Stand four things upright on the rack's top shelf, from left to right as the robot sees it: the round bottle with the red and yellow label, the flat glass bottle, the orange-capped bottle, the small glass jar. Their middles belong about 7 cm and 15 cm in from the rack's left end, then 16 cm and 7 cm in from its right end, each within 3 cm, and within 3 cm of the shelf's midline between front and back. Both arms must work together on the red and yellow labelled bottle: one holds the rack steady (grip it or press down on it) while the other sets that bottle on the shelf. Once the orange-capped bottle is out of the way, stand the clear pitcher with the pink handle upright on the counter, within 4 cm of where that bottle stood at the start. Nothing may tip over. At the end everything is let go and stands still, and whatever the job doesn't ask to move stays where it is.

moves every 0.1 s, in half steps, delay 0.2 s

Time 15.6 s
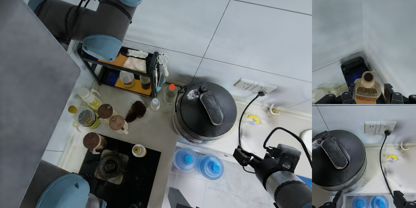C572 R580651255514588546596499471087 L451627367456580541569500573055

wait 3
L507506496
L525518480
L554540452497498497500
L588566418495496497500
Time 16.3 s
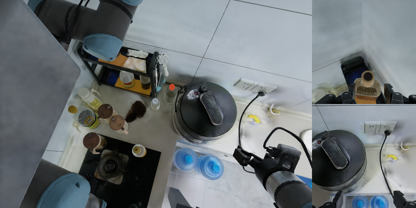C572 R580651255514588546596499471087 L451626366456580541569500573055

L617588379494492495500
L640610339494490495500
L651630300493488498500
L618604335496492499500
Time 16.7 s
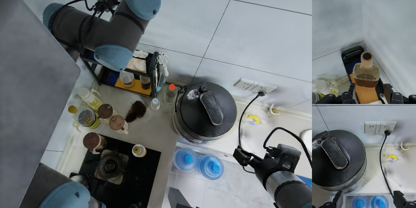C572 R580651255514588546596499471087 L461634358456581539567501574055

L614612309496490501500
L606620282497490503500
L580596322499492503500
L577610291500490506500
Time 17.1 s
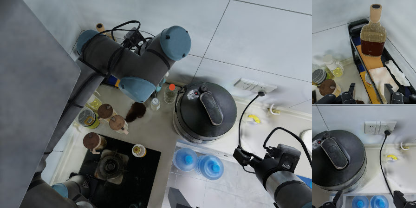C572 R580651255514588546596499471087 L477648337455582535564502577055

L564616268503490510500
L545594310502492508500
L532602287505490511500
L516604277510490512500
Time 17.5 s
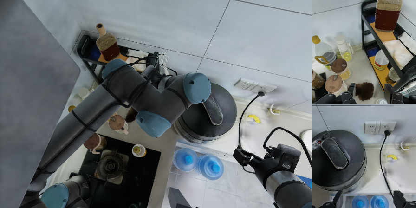C572 R580651255514588546596499471087 L488661312452581533561504579055

L499608261512490513500
L493584311512494511500
L478580316512494511500
L468572332514496510500
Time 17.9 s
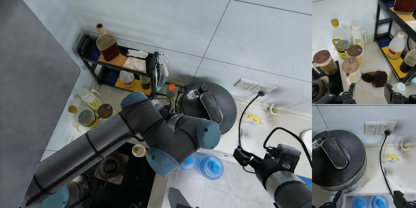C572 R580651255514588546596499471087 L491673286447578533558504582055

L461568341514496510500
L459560362513496508500
L465544394511498507500
L474530431508498504500
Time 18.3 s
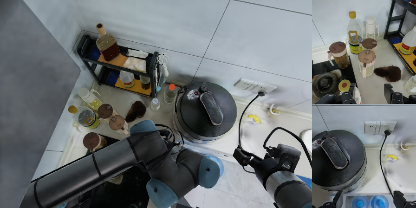C572 R580651255514588546596499471087 L488682265443574536556502583055

L483516459
L489508478
L493504490
L496502495
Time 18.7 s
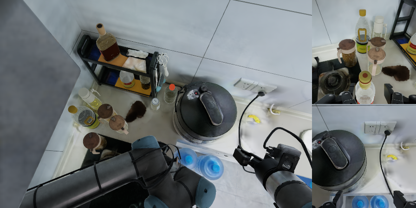C572 R580651255514588546596499471087 L485687255441571538555500584055

L497502497
hold
hold
hold
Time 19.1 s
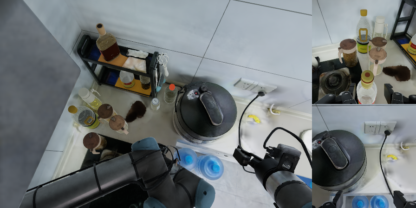C572 R580651255514588546596499471087 L485687254441571539555500584055

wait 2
L493506504
L488514508
L480520510
L475524514
L474528517
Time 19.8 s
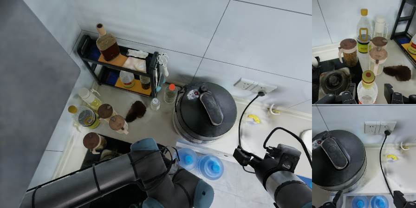C572 R580651255514588546596499471087 L484688254441571539555500584055

L472530517
L472530517
L472530517
L472530517
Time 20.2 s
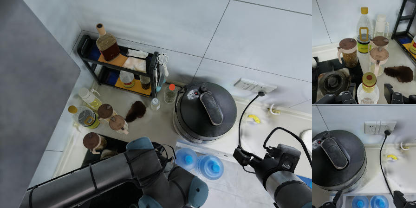C572 R580651255514588546596499471087 L481691256441571539555500584055

L472530517
L474530519
L476528518
L479524515
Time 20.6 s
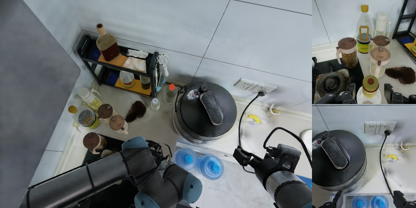C572 R580651255514588546596499471087 L478695258441571539555500584055

L483520512
L488514510500500500460
L492508507501500502460
L495504506501500502460
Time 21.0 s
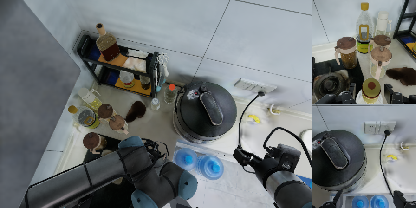C572 R580651255514588546596499471087 L475698259441571539555500584055

L497502503
L497502503500500500463
L499502503500500500471
L499502503500500500471
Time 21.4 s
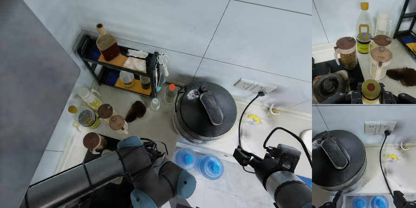C572 R580651255514588546596499471087 L475698260441571539555500584030

L498502501500500500471
L500496500
L499488498
L499480498
L499470498
L503462501
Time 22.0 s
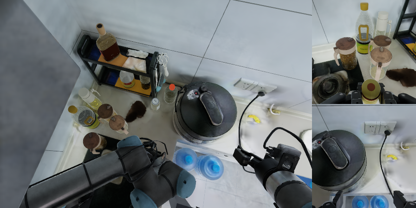C572 R580651255514588546596499471087 L474698260441570539555500584030

L503458501
L503456501
L503456501
L503464501
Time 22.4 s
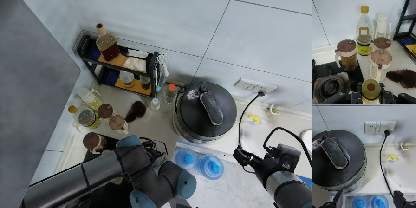C572 R580651255514588546596499471087 L474695260440570539555500584030

L502474499
L502484499
L502490499
L502492499
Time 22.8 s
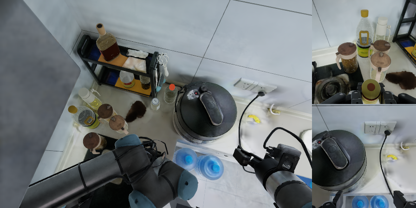C572 R580651255514588546596499471087 L474691260440570539555500584030

L503494501
L503494501
hold
hold
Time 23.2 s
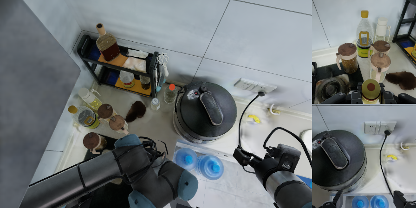C572 R580651255514588546596499471087 L474690260441570539555500584030

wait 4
L500498506
L503488529497500499490
L507470563495500497490
L506446605494500494490
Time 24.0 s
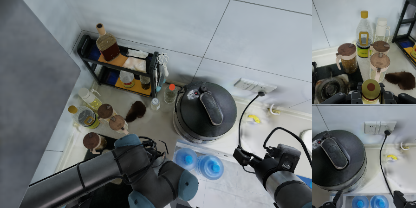C572 R580651255514588546596499471087 L474690260441571539555500584030

L500422649491500492490
L488396690493500490490
L468372726493502490490
L468396684496502493490
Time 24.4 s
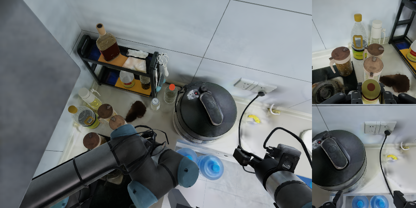C572 R580651255514588546596499471087 L475684271443573537555501584030

L444380702496502495490
L416364715499502496490
L426388672
L396366690
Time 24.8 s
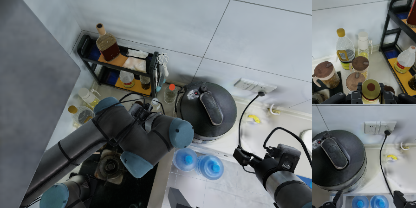C572 R580651255514588546596499471087 L471670295446576536556501583030

L364350695503500501490
L383378656
L356362662505500503490
L333352657506500505490
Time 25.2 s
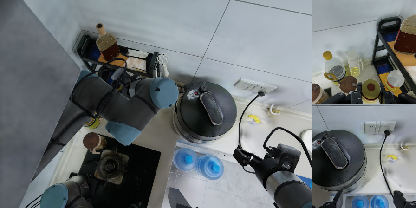C572 R580651255514588546596499471087 L460654318446576536556500583030

L362382623506500505490
L344372618504500507490
L338374605505498509490
L334374594505498511490
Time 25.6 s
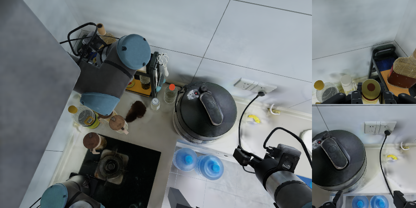C572 R580651255514588546596499471087 L442638336446575538556499583030

L346386578504498511490
L377412557503498510490
L417442536502498506490
L452466521
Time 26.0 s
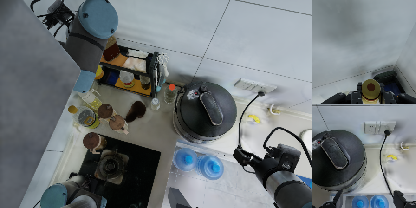C572 R580651255514588546596499471087 L424623348443572539556500583030

L474484512
L487492506
L493498504
L497500503
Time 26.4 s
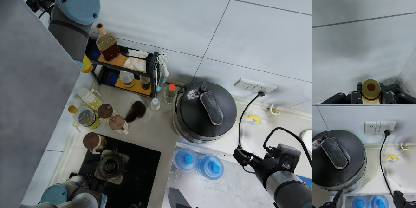C572 R580651255514588546596499471087 L416617351441571539555500584030

hold
hold
hold
hold
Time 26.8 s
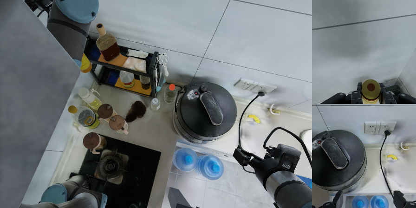C572 R580651255514588546596499471087 L416617351441571539555500584030

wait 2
R496496508500496500500
R482488529497488499500
R461476563493474498500
R432464603488456495500
R399454647486438494500
R365452685481422493500
R332456720481408493500
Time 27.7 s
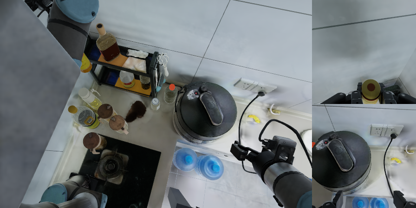C572 R576648262511589545598498480087 L416617351441571539555500584030

R361470678486424494500
R336482694486416496500
R311498708486408496500
R344502666489426497500
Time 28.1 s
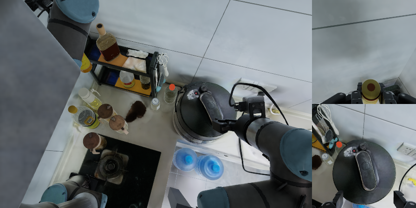C572 R560643285499592540599495514087 L416617351441571539555500584030

R313518684489416497500
R286536693489410499500
R324534654492428500500
R297552662494420500500
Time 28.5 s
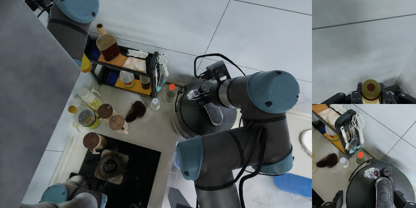C572 R539643307488594533588495547087 L416617351441571539555500584030

R281570659494416502500
R323562625496432501500
R310576622497428503500
R310584610497430505500
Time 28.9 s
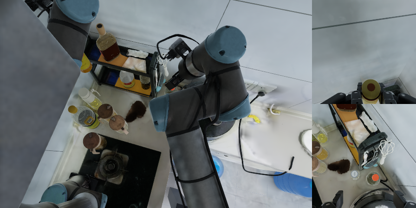C572 R515648327478595524568497573087 L416617351441571539555500584030

R312590601497432505500
R328586585497440505500
R365570563499454504500
R410548541499470503500
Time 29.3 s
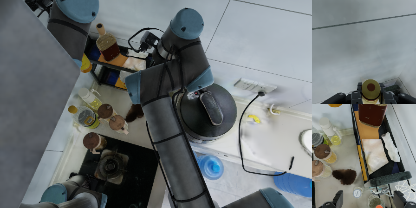C572 R493657341471594515544499590087 L416617351441571539555500584030

R446530523499482503500
R472516511498490501500
R487510504
R492506502
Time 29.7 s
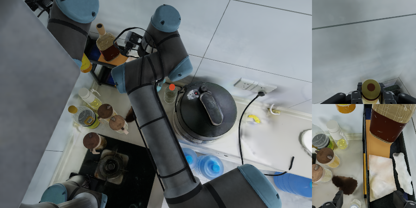C572 R480664347468594510530500595087 L416617351441571539555500584030

R496504501
hold
hold
hold
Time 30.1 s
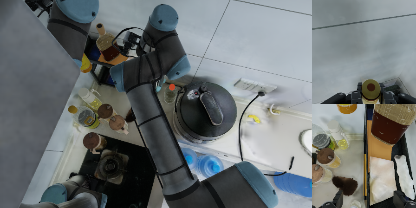C572 R479665347467594509528500596087 L416617351441571539555500584030

hold
hold
R498510501503500501460
R495520504503500501460
R491530505503500501460
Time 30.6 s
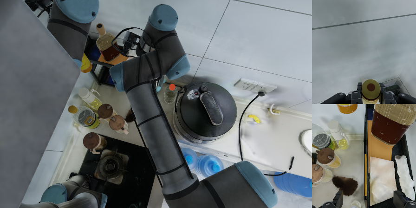C572 R479665347467594509528501596087 L416617351441571539555500584030

R487534506
R487536504500500500460
R485540505500500500473
R485544505500500500482
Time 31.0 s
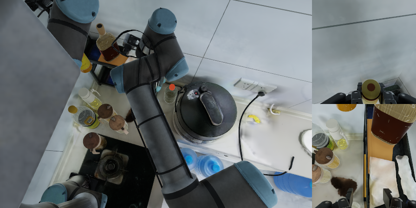C572 R478668348467594510528500596052 L416617351441571539555500584030

R485548507500500500482
R485546507 L504500511
R485544507 L507498521
R487538504 L510498532
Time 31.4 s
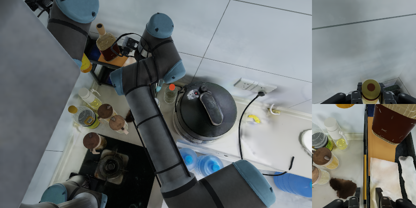C572 R476673349467594510528500596030 L416617351441571539555500584030

R489532504 L513500540
R492524502500502500470 L514500544
R496516501500502500470 L514500546
R498510501500502500470 L517500547
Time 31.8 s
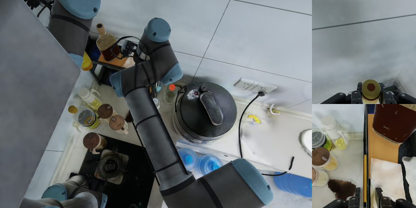C572 R474678349467594510528500596029 L417617354441571539555500584030

R500506500 L517500547
R500504500500500500486 L517500547
R500504500499500498495 L515500548
R500504500499500498495 L515500548
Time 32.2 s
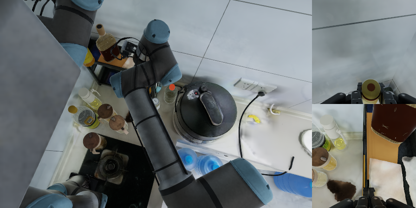C572 R474679349467594510528500596004 L418617360441571539555500584030

R502504499497500499495 L515498548
L515498548499500498490
L517498547
L517500547
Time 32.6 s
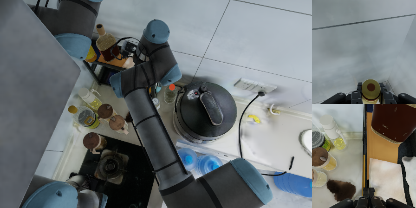C572 R474679350467594510528500596004 L420617365441571539555500584030

L517502547
L515506548
L515510548
L516518543
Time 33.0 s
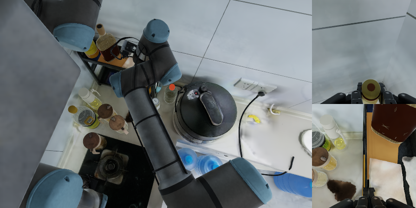C572 R474679350467594510528500596004 L422617371441571539555500584030

L514524539
L512532532
L510536526
L508538518
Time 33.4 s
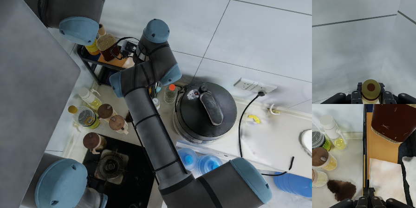C572 R474679350467594510528500596004 L423618376441571538555500584030

L506542513
L504540507
L503536503
L503528501
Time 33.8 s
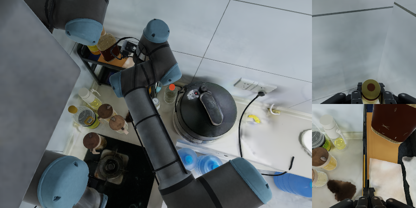C572 R474679350467594510528500596004 L424622379441571539555500584030

L502520499
L500514500
L500508500
L500504500500500500527
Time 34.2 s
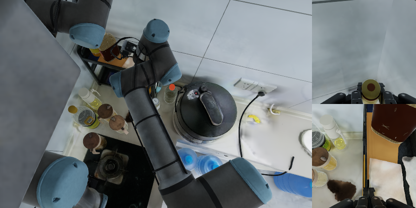C572 R474679350467594510528500596004 L424626379441571538555500584030

L500502500500500500527
L500502500500500500527
L500502500500500500527
L502502499498500501518
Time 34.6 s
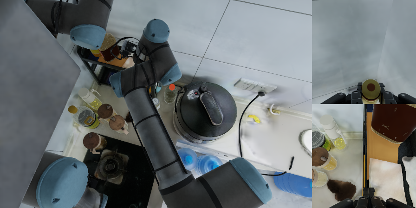C572 R474679350467594510528500596004 L424627379441571538555500584034

L502500499
L503498497
L506494498
R499504498500500500531 L508494498
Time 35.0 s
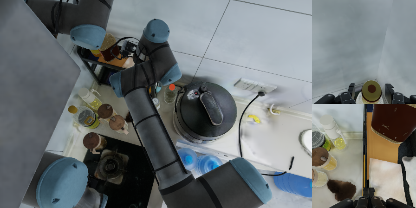C572 R474679350467594510528500596004 L424627379441571538555500584057

R499502498500500500531 L510492497
R501502497500500500531 L511490495
R501502497500500500531 L513488494
R504490499500500500517 L515486493
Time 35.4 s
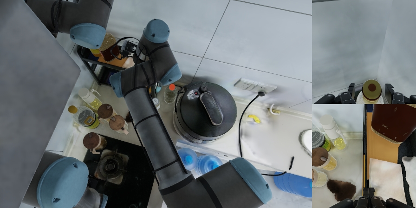C572 R474679349467594510528500596011 L425626378441572538555501584057

R508478498 L515486493
R510468497 L516484491
R514460498 L516482491
R512464498 L515486493
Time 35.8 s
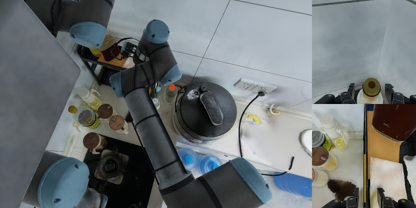C572 R474679349467594509528500596035 L426624377441572538555501584057

R512464498 L515484493
R514462498 L517484493
R513458496 L518482490
R515454495 L520478490503500501500
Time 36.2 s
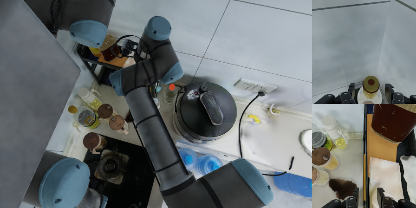C572 R475675349467594509528501596035 L428622376441572538555501584057

R515452495 L521476487
R517452495 L523474487
R518452497 L525474486
R518452497 L527472485
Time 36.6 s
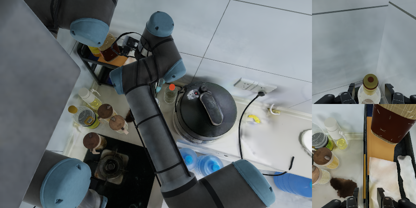C572 R477671348467594509528501596035 L430620375441571538555500584057

R514462498 L520480490
R510472497 L515486493
R506482498 L510492497
R504488499 L506496498
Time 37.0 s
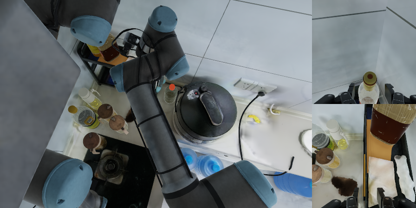C572 R479666348467594509528501596035 L433617373441571539555500584057

R504490499
R502492499
R502494499
R502496499
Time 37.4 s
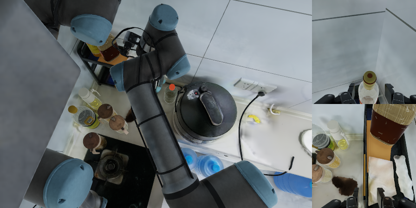C572 R479665348467594509528500596035 L434616372441571539555500584057

hold
hold
hold
hold
